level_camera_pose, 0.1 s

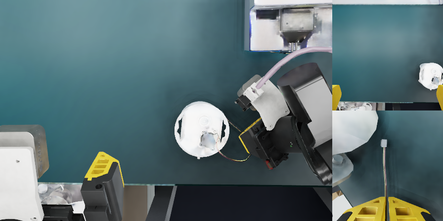R 72 673 -154, -57 80 -21, 65 59 47, 1. L -159 376 -121, -2 88 48, 100 0 4, 94. Camera 698, -11 98 -16, 99 11 0
R518668212443580479565559547001 L460594220498588548600500504094

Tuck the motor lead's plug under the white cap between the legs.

R516667211440577477562562548000
